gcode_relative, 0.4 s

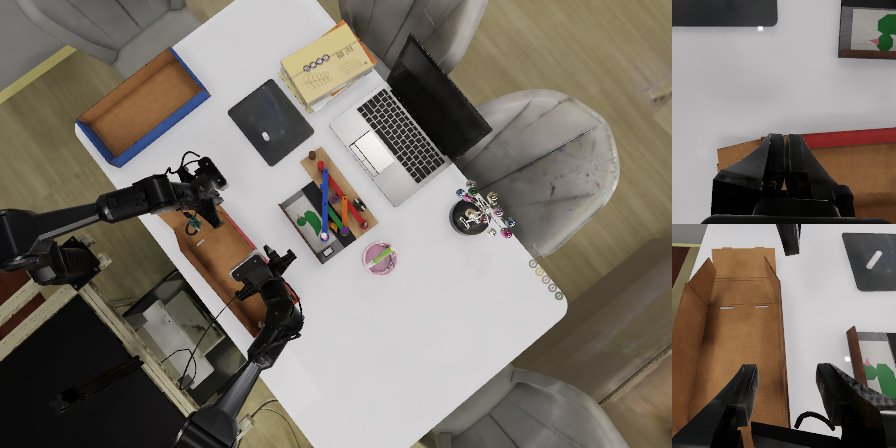R 387 -22 104, 3 69 -72, 100 -2 2, 49. L 401 159 106, 25 -5 -97, -10 -100 2, 0. Camera 533 -142 1063, 6 7 -100, 77 -64 0

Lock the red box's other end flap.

T1 G91 G1 X-0.6 Y0.7 Z1.1 A0.6 B0.1 C-0.2 S49.6
T2 G91 G1 X-1.4 Y4.4 Z-1.6 A-0.2 B-0.5 C4.3 S0.0
